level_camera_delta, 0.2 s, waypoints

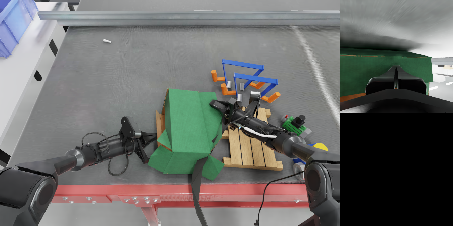R 148 599 445, -72 16 67, -24 -97 -3, 3. L -60 690 376, 81 36 46, -49 -1 87, 0. Camera 746, 0 82 57, 100 1 0

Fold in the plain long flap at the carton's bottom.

R497500498499499500497 L523480497504505494500
